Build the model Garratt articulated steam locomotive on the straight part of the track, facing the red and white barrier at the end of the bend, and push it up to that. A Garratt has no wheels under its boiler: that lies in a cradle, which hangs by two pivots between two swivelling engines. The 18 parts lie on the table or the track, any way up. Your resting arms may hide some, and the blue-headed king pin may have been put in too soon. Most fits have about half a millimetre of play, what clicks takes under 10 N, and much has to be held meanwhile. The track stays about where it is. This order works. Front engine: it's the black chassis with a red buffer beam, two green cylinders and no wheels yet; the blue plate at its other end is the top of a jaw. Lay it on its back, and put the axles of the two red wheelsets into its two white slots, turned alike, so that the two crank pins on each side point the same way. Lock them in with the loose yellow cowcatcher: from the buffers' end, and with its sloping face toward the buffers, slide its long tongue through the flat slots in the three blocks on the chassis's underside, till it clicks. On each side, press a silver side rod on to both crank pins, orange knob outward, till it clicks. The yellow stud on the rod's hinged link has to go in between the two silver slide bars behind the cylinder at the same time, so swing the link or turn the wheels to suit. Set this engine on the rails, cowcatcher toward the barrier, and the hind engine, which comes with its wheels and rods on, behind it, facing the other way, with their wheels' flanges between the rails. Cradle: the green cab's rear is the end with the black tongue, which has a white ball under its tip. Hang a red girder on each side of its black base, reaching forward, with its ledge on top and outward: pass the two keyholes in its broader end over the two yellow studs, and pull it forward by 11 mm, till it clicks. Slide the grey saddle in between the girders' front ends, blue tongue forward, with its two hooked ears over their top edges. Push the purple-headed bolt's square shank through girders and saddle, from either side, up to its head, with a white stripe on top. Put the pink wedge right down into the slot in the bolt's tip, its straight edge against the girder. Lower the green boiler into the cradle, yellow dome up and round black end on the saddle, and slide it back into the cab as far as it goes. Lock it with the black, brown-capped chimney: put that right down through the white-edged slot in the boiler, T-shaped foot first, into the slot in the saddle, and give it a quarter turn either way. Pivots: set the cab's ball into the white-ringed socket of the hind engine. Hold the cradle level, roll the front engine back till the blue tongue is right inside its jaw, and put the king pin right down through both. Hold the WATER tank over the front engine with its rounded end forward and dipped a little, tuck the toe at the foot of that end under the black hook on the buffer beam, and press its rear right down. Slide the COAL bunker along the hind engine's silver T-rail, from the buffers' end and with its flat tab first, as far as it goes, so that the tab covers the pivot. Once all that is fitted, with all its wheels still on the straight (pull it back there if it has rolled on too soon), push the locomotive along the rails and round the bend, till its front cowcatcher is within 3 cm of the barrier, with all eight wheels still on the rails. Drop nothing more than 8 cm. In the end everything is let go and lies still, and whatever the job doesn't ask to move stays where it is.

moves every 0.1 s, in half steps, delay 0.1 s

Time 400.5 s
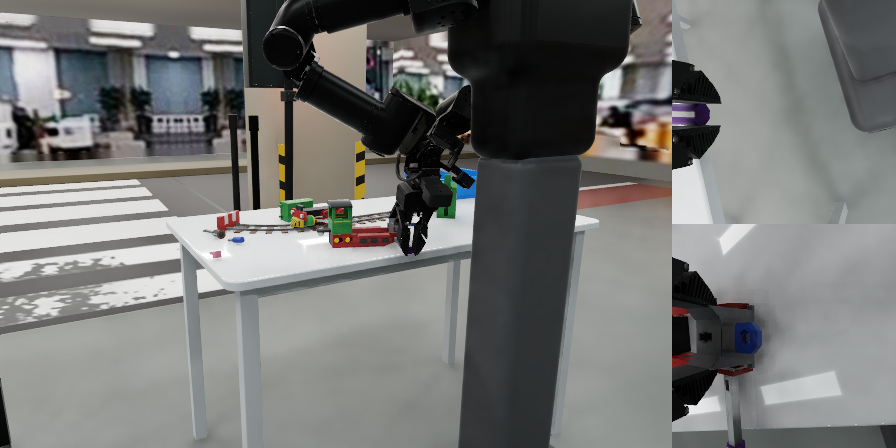C513 R540571563450585482518490402048e634472604 L543579525496597523402500482018e477468497

R501506496
R501504496
R499502494
R501502493
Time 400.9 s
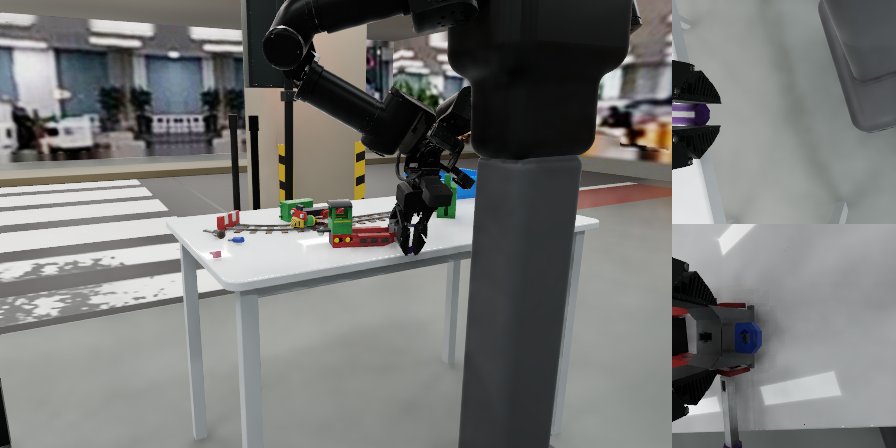C513 R540571563450585482518490402048e634473604 L543579525496597523402500482018e477468497

R502502491
R501502493
R501500493
R501500493
R501500493
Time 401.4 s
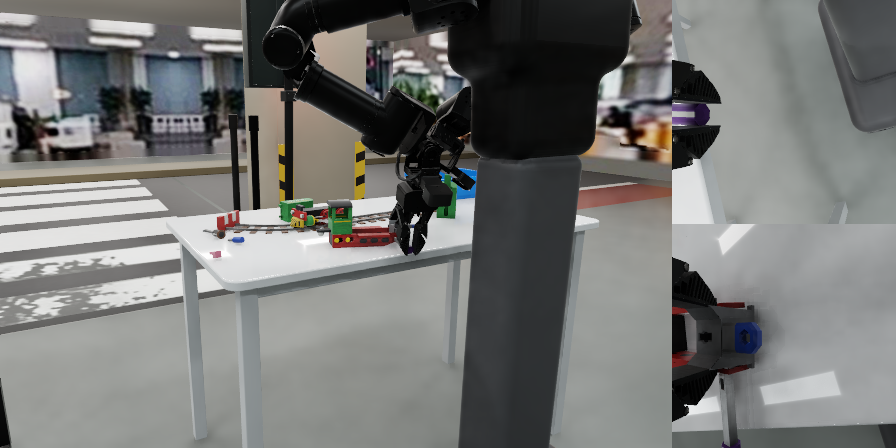C513 R540572562450585482518490402048e634473604 L543579525496597523402500482018e477468497

R502500494
R501502493503500500490
R501502493507500501490
R502502491507500501490
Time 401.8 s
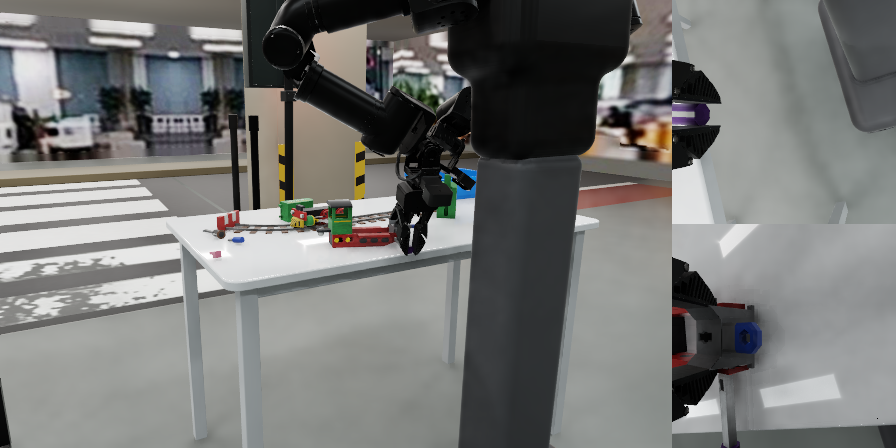C513 R540572562450585484518492402048e634473603 L543579525496597523402500482018e477468497

R504504495507500501490
R504506495
R504508495506498499490
R505508497506498499490
